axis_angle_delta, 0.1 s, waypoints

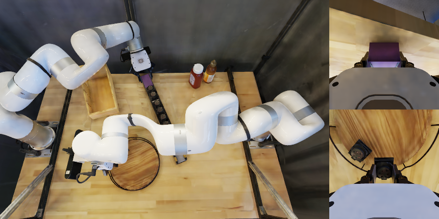R -141 164 98, 0 1 -100, -100 5 0, 33. L 325 28 27, -63 -22 -74, 34 -94 0, 54. Camera -285 -63 890, 43 -1 -90, -4 -100 -1

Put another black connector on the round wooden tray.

right position: 0.2 0.0 -0.2; rotation: -0.15 -0.88 -0.44 0.4; gripper: 0.0
left rotation: -0.84 0.44 -0.32 0.3; gripper: 1.2
